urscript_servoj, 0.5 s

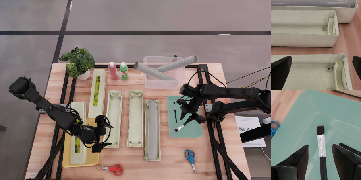R joints -21 61 29 -47 -40 -44, -39 -264 75, -54 36 -76, 80 51 -33, 30. L joints -33 74 40 -13 -24 -23, -132 145 123, -1 -74 -67, -100 2 -1, 80. Camera -301 16 1025, 43 0 -90, 0 -100 0
servoj([-0.3731, 1.0719, 0.5022, -0.8271, -0.6952, -0.7704]) # right
rq_move(160) # right
servoj([-0.5833, 1.2987, 0.6931, -0.2304, -0.4209, -0.4069]) # left
rq_move(0) # left

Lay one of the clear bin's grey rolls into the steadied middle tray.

servoj([-0.4435, 1.3043, 1.0210, -1.1769, -0.3043, -0.7532]) # right
rq_move(54) # right
servoj([-0.4059, 1.6070, 0.7413, 0.1778, -0.3097, -0.2342]) # left
